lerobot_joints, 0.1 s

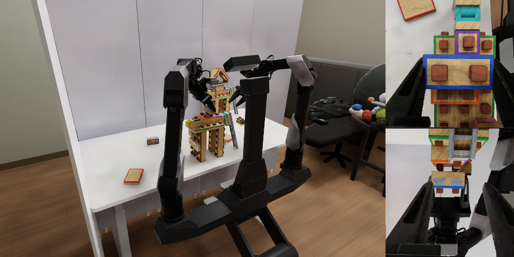R joints 22 88 -78 49 47 126, 220 -117 255, 4 81 -59, -100 4 -1, 50. L joints -44 113 -121 70 -25 44, 238 10 245, -4 -61 -79, -100 7 -1, 63. Camera -638 602 613, 79 -45 -41, -49 -87 0
{"right_j1.pos": 21.7, "right_j2.pos": 87.9, "right_j3.pos": -77.7, "right_j4.pos": 48.7, "right_j5.pos": 47.0, "right_j6.pos": 125.7, "right_grip.pos": 51, "left_j1.pos": -44.0, "left_j2.pos": 113.0, "left_j3.pos": -120.9, "left_j4.pos": 69.7, "left_j5.pos": -25.5, "left_j6.pos": 44.3, "left_grip.pos": 64}

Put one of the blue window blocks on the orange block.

{"right_j1.pos": 21.7, "right_j2.pos": 87.9, "right_j3.pos": -77.7, "right_j4.pos": 48.7, "right_j5.pos": 47.0, "right_j6.pos": 125.7, "right_grip.pos": 53, "left_j1.pos": -44.0, "left_j2.pos": 112.2, "left_j3.pos": -117.7, "left_j4.pos": 67.2, "left_j5.pos": -25.0, "left_j6.pos": 43.7, "left_grip.pos": 23}
